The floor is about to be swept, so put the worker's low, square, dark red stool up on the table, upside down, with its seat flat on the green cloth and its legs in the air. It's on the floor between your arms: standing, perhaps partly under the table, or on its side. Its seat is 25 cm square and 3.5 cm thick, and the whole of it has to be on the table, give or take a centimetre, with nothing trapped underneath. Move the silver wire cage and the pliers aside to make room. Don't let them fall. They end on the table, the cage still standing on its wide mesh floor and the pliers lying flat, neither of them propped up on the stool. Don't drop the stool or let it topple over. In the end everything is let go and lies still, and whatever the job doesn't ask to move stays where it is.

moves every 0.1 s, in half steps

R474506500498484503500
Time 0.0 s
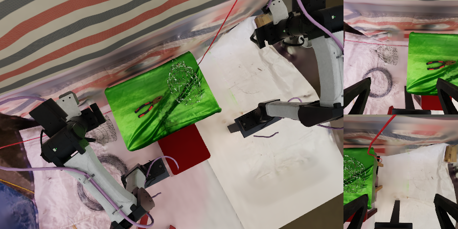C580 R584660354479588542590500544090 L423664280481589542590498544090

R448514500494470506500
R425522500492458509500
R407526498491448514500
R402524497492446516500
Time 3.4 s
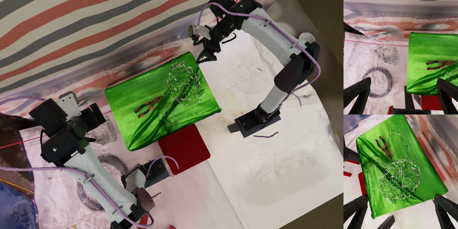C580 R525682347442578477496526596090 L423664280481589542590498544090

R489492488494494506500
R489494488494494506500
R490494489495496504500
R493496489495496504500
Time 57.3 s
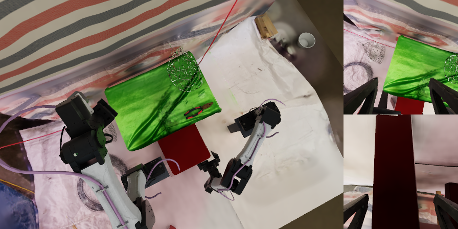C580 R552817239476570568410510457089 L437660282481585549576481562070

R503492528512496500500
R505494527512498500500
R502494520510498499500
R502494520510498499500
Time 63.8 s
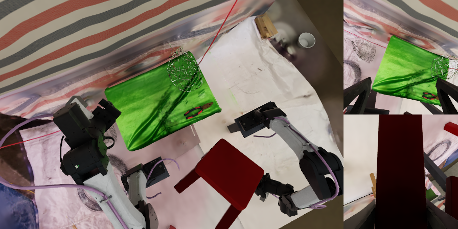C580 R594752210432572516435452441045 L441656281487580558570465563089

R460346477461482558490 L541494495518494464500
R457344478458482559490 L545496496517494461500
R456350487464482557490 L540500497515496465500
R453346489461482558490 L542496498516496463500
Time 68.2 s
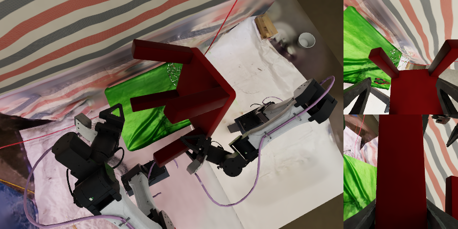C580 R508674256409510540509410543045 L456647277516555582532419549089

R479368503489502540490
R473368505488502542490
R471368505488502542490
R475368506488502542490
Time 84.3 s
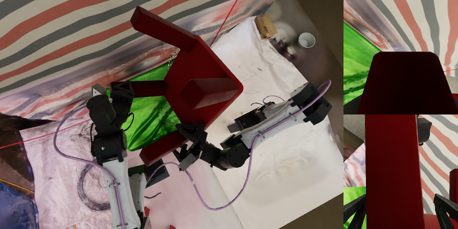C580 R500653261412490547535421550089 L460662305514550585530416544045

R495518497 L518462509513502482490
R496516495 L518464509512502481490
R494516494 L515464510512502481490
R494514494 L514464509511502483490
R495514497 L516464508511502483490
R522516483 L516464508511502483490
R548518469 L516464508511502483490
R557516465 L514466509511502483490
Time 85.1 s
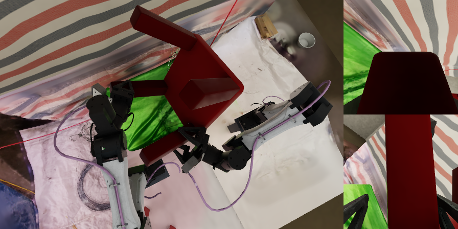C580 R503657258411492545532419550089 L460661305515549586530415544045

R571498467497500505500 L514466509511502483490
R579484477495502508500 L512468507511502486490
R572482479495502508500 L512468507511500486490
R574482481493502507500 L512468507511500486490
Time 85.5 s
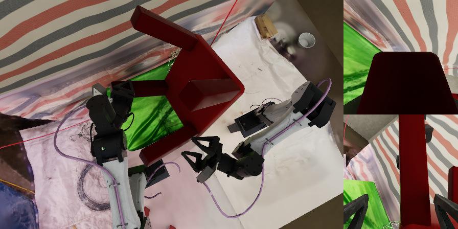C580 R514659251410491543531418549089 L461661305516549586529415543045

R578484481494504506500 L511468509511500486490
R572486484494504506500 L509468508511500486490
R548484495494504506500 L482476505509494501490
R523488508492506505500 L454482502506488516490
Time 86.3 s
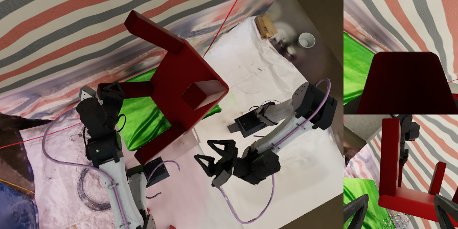C580 R524656249411490545535420550089 L448662304500551586542422546045

R500504496 L426492493496490536490
R500504496 L439490495496492528490
R500504496 L428494502494494532490
R500504496 L420500506493496533490
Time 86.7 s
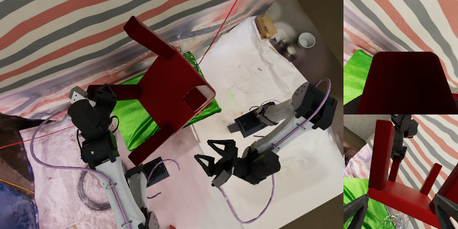C580 R524656249412490546535420550089 L438661302489552584554432549045

R500504496 L434502508493498526490
R500504496 L433514517491502530490
R500504496 L436520530490508534490
R500504496 L447514531493508529490
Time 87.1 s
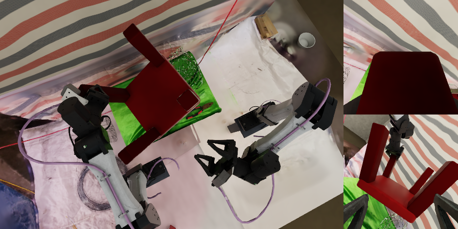C580 R524656249412490546535420550089 L429666303482557580565445553045

R500502496 L450524542491510532490
R499502494 L455530552489514536490
R499502494 L464538565486520536490
R499502494 L469542563485518535490
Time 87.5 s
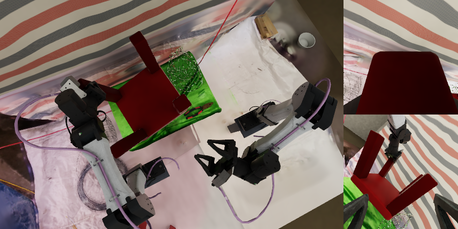C580 R524656249412490546535420550089 L423673310480560577577461550045

R499502494 L482528555490516531490
R499502494 L491516544495514527490
R499502494 L491512537498510522490
R500500496 L491514530498506518490
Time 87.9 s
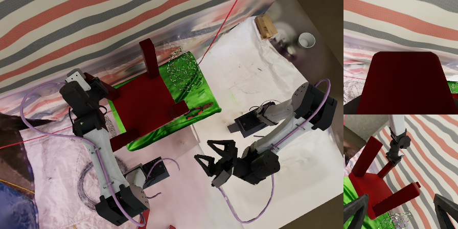C580 R524657249411490545534420549089 L423677316480561577586473544045

L491520525497502512490
L492524521496502510490
L494528517495500508490
L493530515493500507490
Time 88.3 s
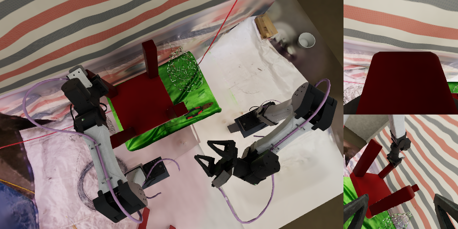C580 R524657248411490545534420550089 L423678319480560577589478541045

L496534514491500506490
L495536511491500506490
L495532508492498505490
L493526503493496503490
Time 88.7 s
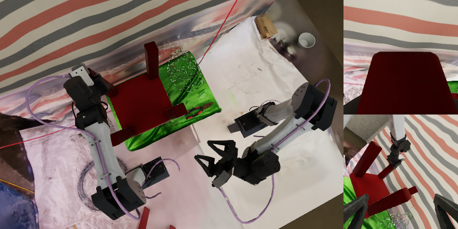C580 R524657248411490545534420550089 L423679321480561577590481539045

L493524500494496501490
L493524500494496501490
L494524498496496500490
L494524498496496500490
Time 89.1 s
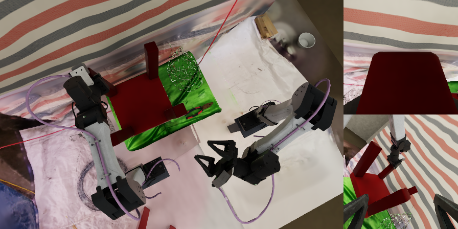C580 R524657248411490545534420550089 L423679321479560577590481539045

L494526498494496498490
L494526498494496498490
L495526497494496498490
L497526498494496498490
L495544497492494497490
L493560496490492496490
L493576496488492497490
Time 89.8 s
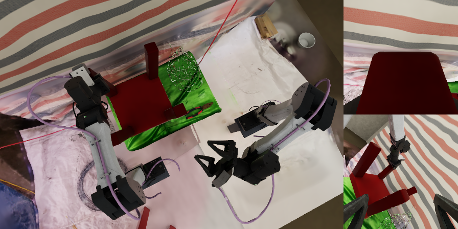C580 R524657248411490545534420550089 L423681321479560577590481539045

L492586495488490497490
L492586495488490497490
L492580495490490496490
L493572496492490497490
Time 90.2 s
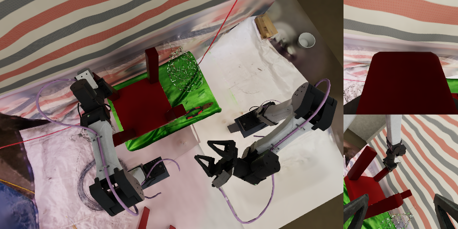C580 R524657248411490545534420550089 L422691320479564574589482541045

L493566496495490497490
L495558497495490497490
L494554494494490498490
L494548494494492498490
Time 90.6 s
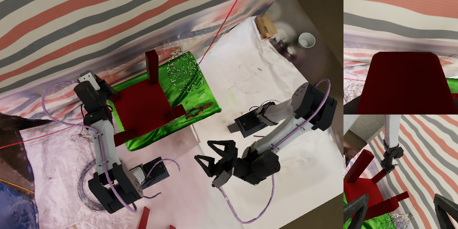C580 R524657248411490545534420550089 L422696320478564573589483542045

L494548491491492499490
L495548490491492499490
L494548484488494500490
L494548480486494503490
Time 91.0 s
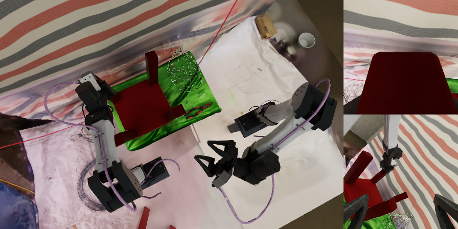C580 R524657248411490545534420550089 L421698320477564573589484543045

L492546479483496504490
L491542480485494505490
L493540481486496503490
L493540481485496505490
L493542481486496503490
L493540481486496503490
L493540481485496505490
L493540481486496503490
L493542481486496503490
L493540481486496503490
L495542482486496503490
L495542482486496503490
L493542481486496503490
L493542481486494503490
L493542481486494503490
L493542481486496503490
L493542481486494503490
L493542481486494503490
L493542481486494503490
L493542481486494503490
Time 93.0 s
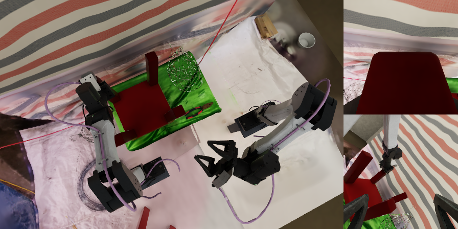C580 R524657248411490545534420550089 L421699320477564573589484543045

L493542481486494503490
L493540481485494502490
L496540481485496502490
L496538481485496502490
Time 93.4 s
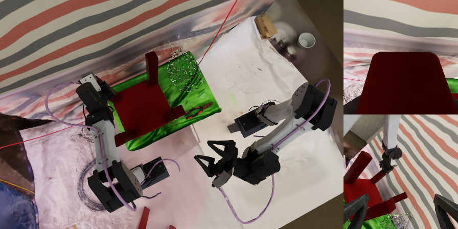C580 R524657248411490545534420550089 L421699320477564573589484542045

L496538481485496502490
L496538481485496502540
L496538481485496502540
L496536483485496502539
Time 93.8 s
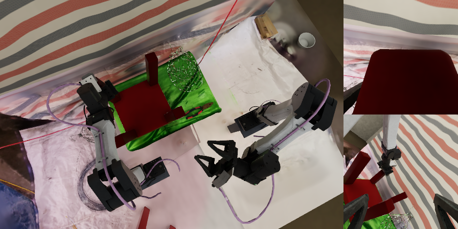C580 R524657248411490545534420550089 L420702319474566570588486545084

L500520488490500501508
L503504495
L504500498
L506500499
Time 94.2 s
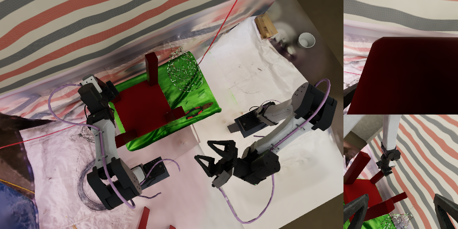C580 R524657248411490545534420550089 L420704318473568568587487547089

L506500499
L506500499
L507500497
L506500499
L506498499
L504498500
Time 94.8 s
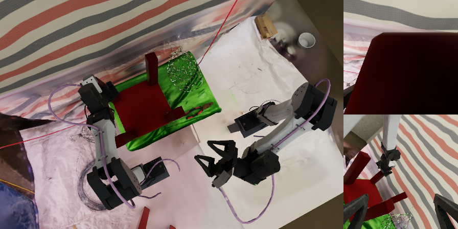C580 R524657248411490545534420550089 L420704318473569568588488547089

L504496500
L503496499
L504496500
L504496500
L503496502
L502496501
L504496500
L503496502
L502496501
L502496501
L504496500
L503496502
L503496502
L503496502
L503496502
L504496500
L502496501
L502496501
L503494502
L503494502
L511472479
L521450456
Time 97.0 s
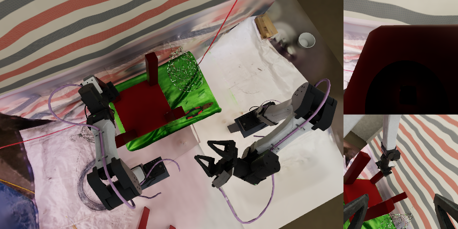C580 R524657248411490545534420550089 L421704316474570567588488547089

L527422442
L529404440
L524404447
L520406453
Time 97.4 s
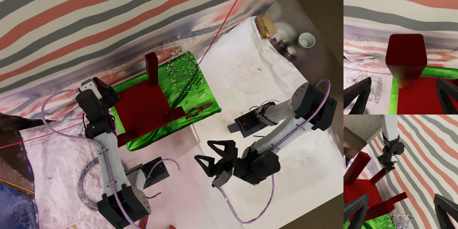C580 R524657248411490545534420550089 L425690308473568568588489546089

L517398461
L519394462
L519394462
L519396462
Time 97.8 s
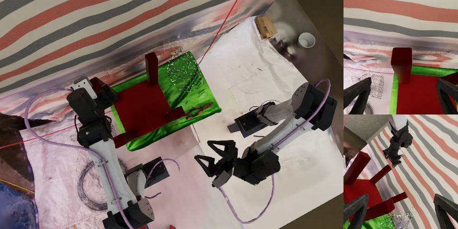C580 R524657248411490545534420550089 L426674304473567569588489546089

L516430470
L513462475
L510488480
L507490488
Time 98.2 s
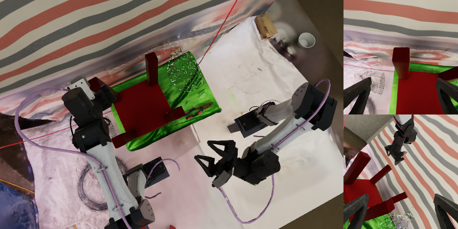C580 R524657248411490545534420550089 L428670302474570567588489546089

L504484493
L502480497
L502478497
L501478498
L501478498
L501478498
L501478498
L501478498
L501478498
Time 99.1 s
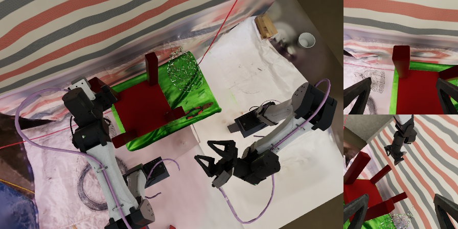C580 R524657248411490545534420550089 L428670301474570566588489546089

L501478498
L501478498
L501480498
L500484500
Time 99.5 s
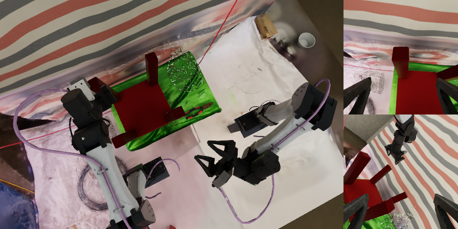C580 R524657248411490545534420550089 L428668301475569568588488545089

L500490500
L500492500
L500492500
L499492502
L499492502
L499492502
L499492502
L499494502
L500494500
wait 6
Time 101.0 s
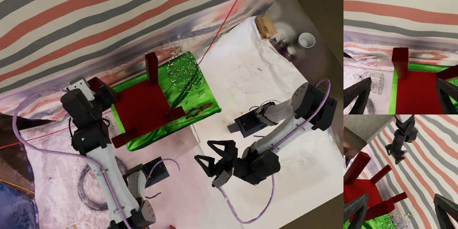C580 R524657248411490545534420550089 L428668301475569568588488545089

hold
hold
hold
hold
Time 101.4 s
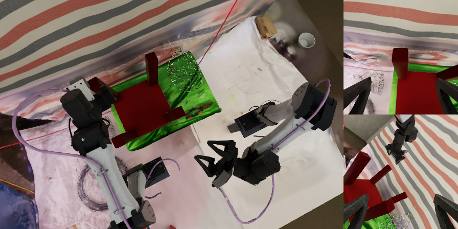C580 R524657248411490545534420550089 L428667301475568568588488545089

hold
hold
hold
hold
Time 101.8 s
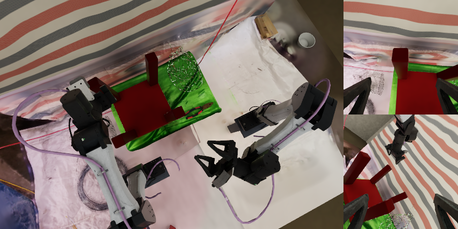C580 R524657248411490545534420550089 L428667301475568568588488545089

done
